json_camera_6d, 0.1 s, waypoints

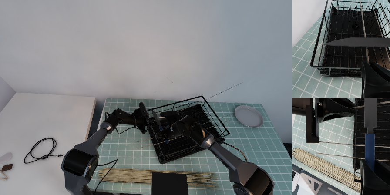R 93 190 763, -29 41 87, 93 -11 36, 15. L 20 139 846, 73 22 65, 33 72 -61, 3. Camera 925, 0 -63 -77
{"right": {"position": [0.093, 0.190, 0.763], "rotation": [-0.236, -0.908, 0.346, 0.928, -0.105, 0.358], "gripper": 0.015}, "left": {"position": [0.020, 0.139, 0.846], "rotation": [0.603, -0.657, -0.452, 0.328, 0.721, -0.611], "gripper": 0.003}}

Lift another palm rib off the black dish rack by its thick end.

{"right": {"position": [0.085, 0.203, 0.771], "rotation": [-0.235, -0.909, 0.344, 0.928, -0.104, 0.358], "gripper": 0.000}, "left": {"position": [0.020, 0.139, 0.846], "rotation": [0.602, -0.656, -0.456, 0.328, 0.724, -0.607], "gripper": 0.000}}
